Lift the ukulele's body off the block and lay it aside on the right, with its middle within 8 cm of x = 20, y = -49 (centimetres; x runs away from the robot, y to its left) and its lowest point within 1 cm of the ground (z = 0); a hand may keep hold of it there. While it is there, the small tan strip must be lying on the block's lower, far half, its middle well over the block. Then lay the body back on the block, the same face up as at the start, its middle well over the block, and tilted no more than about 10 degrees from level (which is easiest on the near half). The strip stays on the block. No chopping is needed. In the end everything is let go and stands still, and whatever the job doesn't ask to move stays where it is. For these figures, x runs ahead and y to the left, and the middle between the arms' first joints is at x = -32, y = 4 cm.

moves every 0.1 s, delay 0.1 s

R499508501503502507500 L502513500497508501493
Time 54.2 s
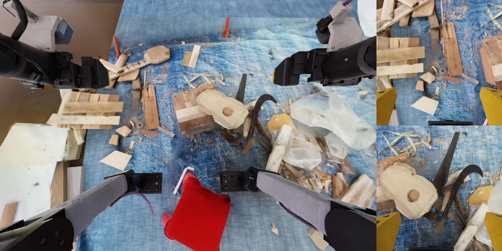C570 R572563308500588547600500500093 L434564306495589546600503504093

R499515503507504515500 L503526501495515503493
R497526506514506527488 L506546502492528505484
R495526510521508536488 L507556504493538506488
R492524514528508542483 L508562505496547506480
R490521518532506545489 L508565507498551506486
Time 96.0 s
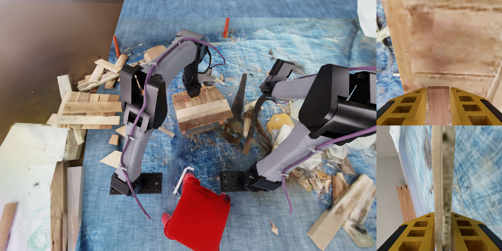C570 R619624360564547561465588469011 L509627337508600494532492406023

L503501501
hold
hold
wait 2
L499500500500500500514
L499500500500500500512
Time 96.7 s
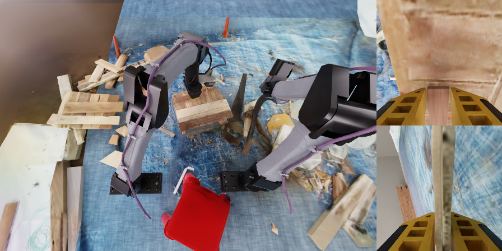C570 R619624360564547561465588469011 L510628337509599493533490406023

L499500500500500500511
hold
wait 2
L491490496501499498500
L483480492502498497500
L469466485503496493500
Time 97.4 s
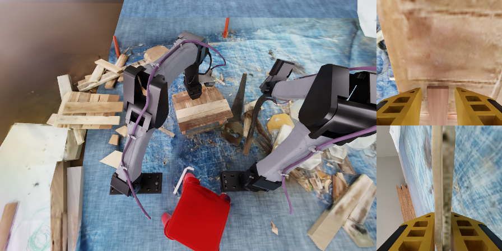C570 R619624360564547561465588469011 L509628336509599492533489406034

L458452484506494488500
L450442486513491482500
L448437489518490477500
L450443488523490476510
L452451488526491476510
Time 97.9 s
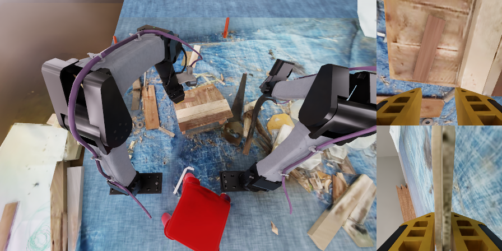C570 R619624360564547561465588469011 L489614324522597494544484411036

L458462489527492479510
L463466492527493482505
L474472500526495487505
L481476503523496491500
L491482508519499494500
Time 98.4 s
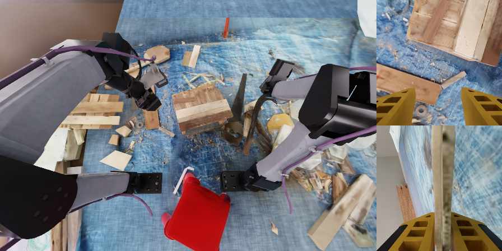C570 R619624360564547561465588469011 L470603315540590518555491417049

L497486510515501497500
L500488511512502498500
L500489510511502499500
L500490509510501499500
L499490508510501499500
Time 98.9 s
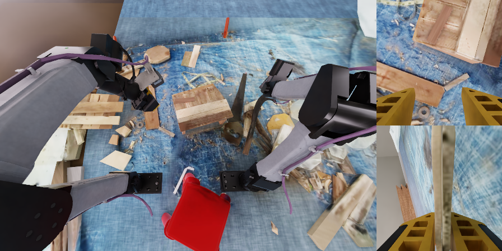C570 R619624360564547561465588469011 L469601315543587524556495417049

L499491507509501499500
L499492506506501499500
L499496505504500500500
L499499502
hold
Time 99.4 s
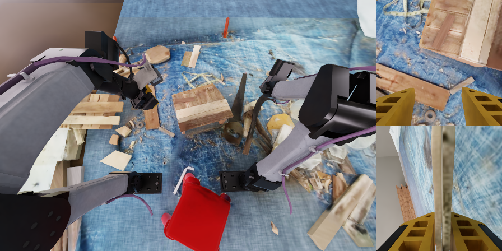C570 R619624360564547561465588469011 L469599317544584530555501417049

hold
hold
hold
R490492500500491501490
R482483499499482501490
R466469494500467501490
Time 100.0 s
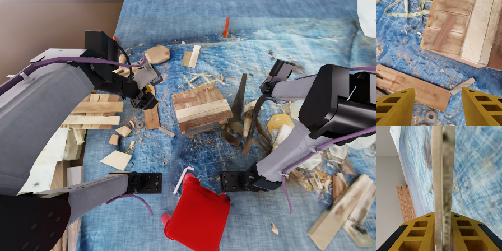C570 R619624360563547562466588468011 L469599317544584531555501417049

R448455494501455501490
R428444492505444500490
R413436495511436500490
R403430491518432499490
R398426488524431499490
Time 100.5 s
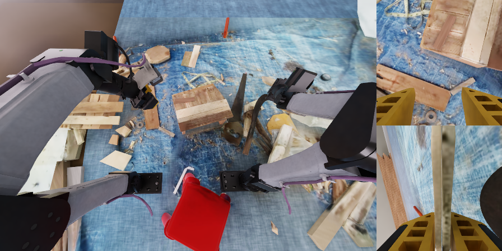C570 R610619345534556575480583448011 L469599317544584531555501417049

R399421481530433498490
R404415476535435497490
R411412470540439497490
R414412465544441496490
R419416459547444497490
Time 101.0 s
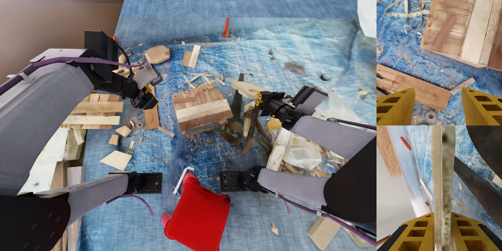C570 R581615328476550583501586448011 L469599317544584531555501417049

R422422453548445498490
R426434447547447500490
R427444441546448502490
R428461443539451505490
R438473450534457505490
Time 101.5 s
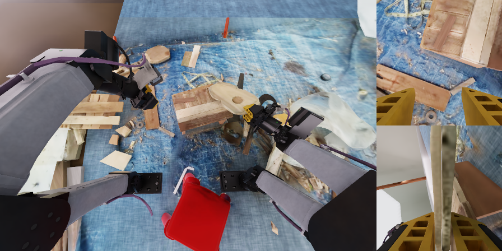C570 R559611307437525573505596472011 L469599317544584531555501417049

R454475469531467501490
R464479481527473499490
R473483490522479498490
R477486494518482498490
R479489496515485497490
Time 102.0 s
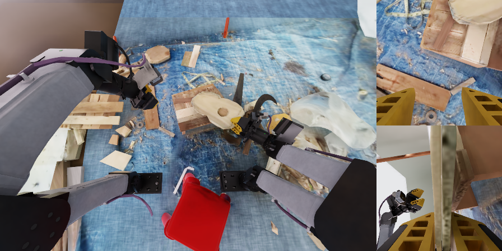C570 R547615297420514559504598481011 L469599317544584531555502417049

R481492497513487496490
R484491499513490496490
R487490500512491496490
R488489500512492496490
R488488501511492496490
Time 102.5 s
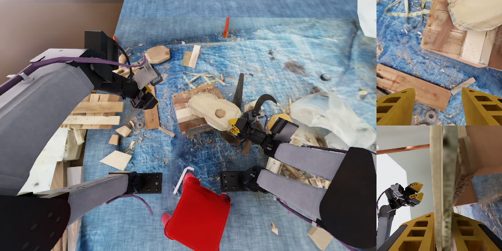C570 R545615296417512554504599484011 L469599317544584531555502417049

R488488501511492496490
R489488501511492496490
R489488501511492496490
R489488501511492496490
R489488501510493497490
R489488501509493497490
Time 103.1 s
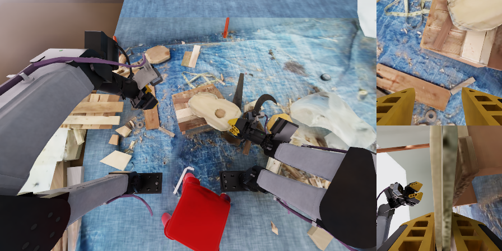C570 R545615296417512554505599486011 L469599317544584531555501417049

R489491501509493497514
R489494501509493497500
R492497502509494498519
R497492506513495498509
R498488508516494497527
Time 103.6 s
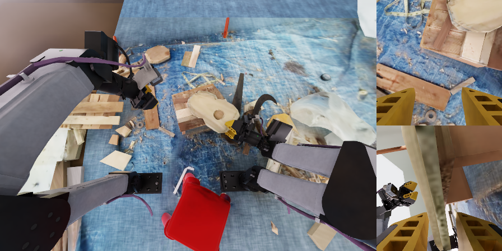C570 R542620294416516552505597478029 L469599317544584531555501417049

R499486509518494497523
R499484509518494497512
R499482510518494497500
R501479510519495497500
R503478510518496497500
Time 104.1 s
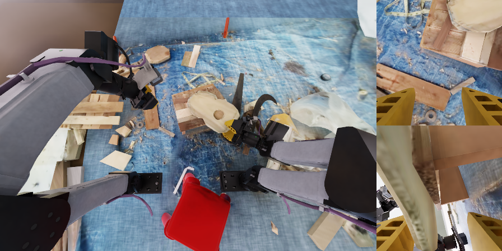C570 R542623294416517552505597477053 L469599317544584531555501417049

R511478510517500496500
R519478511516504495500
R533476513514513493500
R542475515512519491500
R544475515511519490500
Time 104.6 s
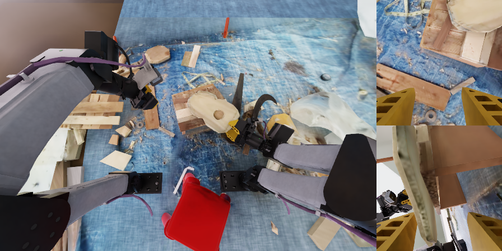C570 R548623294423519561506597477053 L469599317544584531555501417049

R541478512509516491500
R530476509506510493500
R524470510507505493500
R518457512509503491507
R515450512509502491508
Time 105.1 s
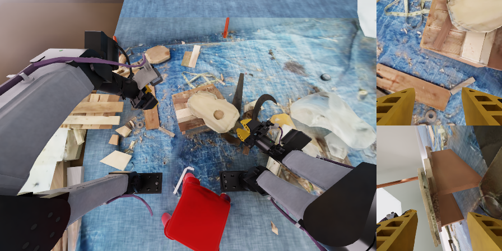C570 R560621295440527575506595471055 L469599317544584531555501417049

R509448510508502492510
R508447510507502493507
R506451510507502495507
R504453509507501497500
R503461509508499498500
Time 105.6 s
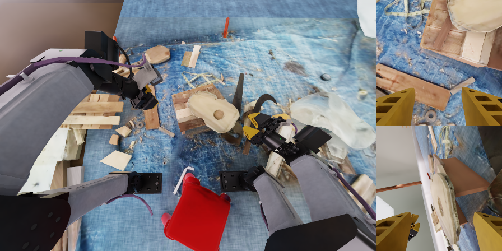C570 R563611296447533578511594468068 L469599317544584531555501417050

R503465510510498497500
R503467511511497497500
R503467511513497496500
R504466512514497495500
R504466512514497495500
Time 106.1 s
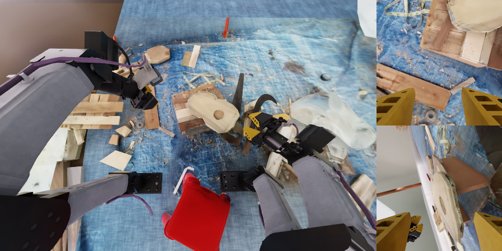C570 R563610295447535578508593464069 L469599317544584531555501417050

R503469511514497495500
R501475509512496496500
R500484506509497497500
R500491504506498498500
R500496502504499498500
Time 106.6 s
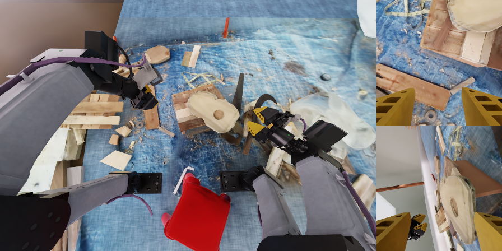C570 R564603298447529580512596473069 L469599317544584531555501417050

R500498501
hold
R500502500
R500503499
R500503499
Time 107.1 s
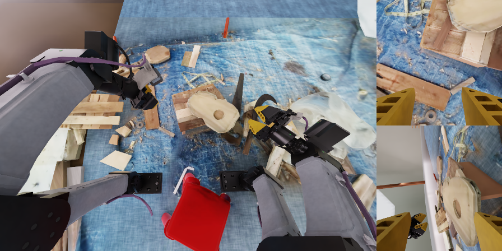C570 R564601298447527580514596477069 L469599317544584531555501417050

R500503499
R500503499
R500503499
R500503499
R500503499
R500503499
R500503499
R500503499
R500503499
R500502499
R500502499
R500502499
R500502499
R500502500
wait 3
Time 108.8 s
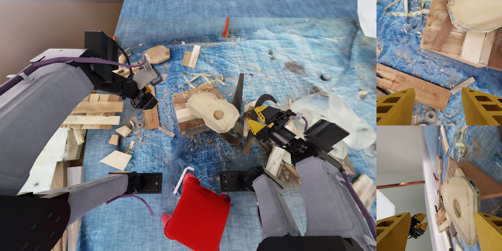C570 R564602298447527580514596476069 L469599317544584531555501417050

hold
hold
hold
hold
hold
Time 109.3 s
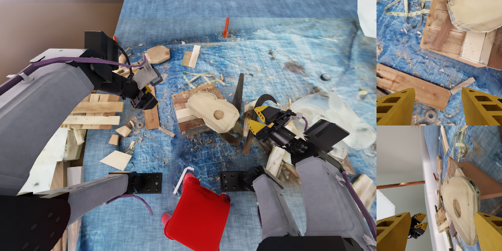C570 R564602298447527580514596476069 L469599317544584531555501417050

done
